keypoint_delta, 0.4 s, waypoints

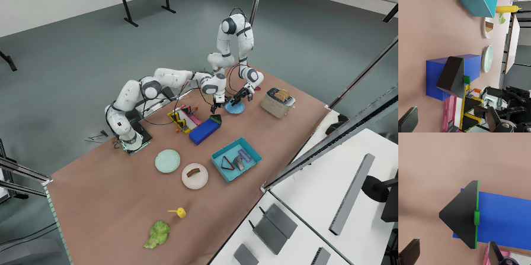R 151 1027 909, 0 100 0, -62 0 -78, 84. L 288 1018 976, -72 46 -52, -28 -88 -39, 84. Camera 1204, 0 83 55, 100 0 0

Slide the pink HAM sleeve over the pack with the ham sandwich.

R513525491503501503498500495 L549388538547565469548537528
